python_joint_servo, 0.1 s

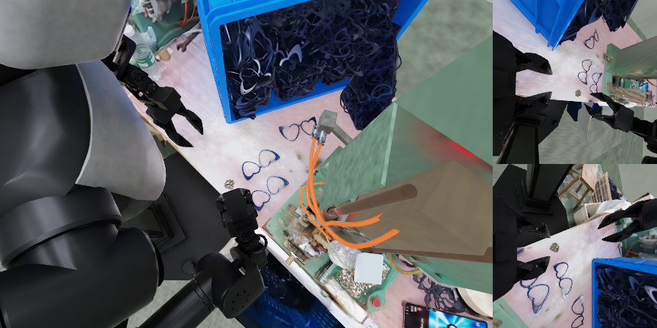R joints -140 -159 179 -123 26 6 66, 186 -127 51, 14 67 -73, 98 -20 0, 50. L joints 32 51 -27 -151 5 55 -15, 174 70 99, 26 -56 -79, -90 -43 0, 44. Camera 156 -266 858, 14 24 -96, 86 -51 0
right.servo_j([-2.452, -2.773, 3.121, -2.152, 0.449, 0.111, 1.157])
right.gripper.move(0.050)
left.servo_j([0.558, 0.886, -0.470, -2.636, 0.081, 0.962, -0.265])
left.gripper.move(0.044)

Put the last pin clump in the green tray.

right.servo_j([-2.463, -2.795, 3.127, -2.138, 0.473, 0.107, 1.161])
